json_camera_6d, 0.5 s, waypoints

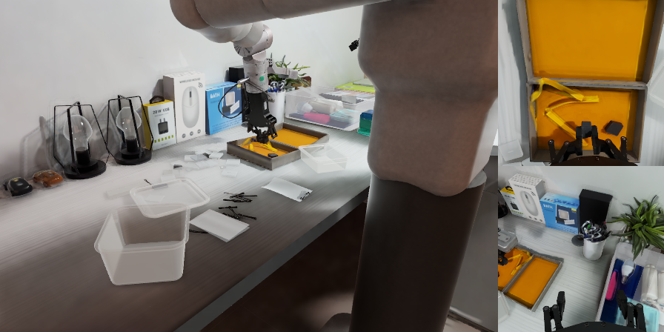R 318 -362 1064, -77 39 50, 34 -40 85, 70. L 37 -77 970, 11 86 50, 75 25 -61, 12. Camera 361, 0 -92 -39
{"right": {"position": [0.318, -0.362, 1.064], "rotation": [-0.536, -0.825, -0.177, 0.343, -0.405, 0.848], "gripper": 0.070}, "left": {"position": [0.037, -0.077, 0.970], "rotation": [0.649, -0.442, 0.619, 0.752, 0.255, -0.607], "gripper": 0.012}}

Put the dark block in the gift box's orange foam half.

{"right": {"position": [0.318, -0.362, 1.064], "rotation": [-0.536, -0.825, -0.177, 0.343, -0.405, 0.848], "gripper": 0.070}, "left": {"position": [0.039, -0.062, 0.977], "rotation": [0.648, -0.446, 0.618, 0.754, 0.254, -0.606], "gripper": 0.000}}
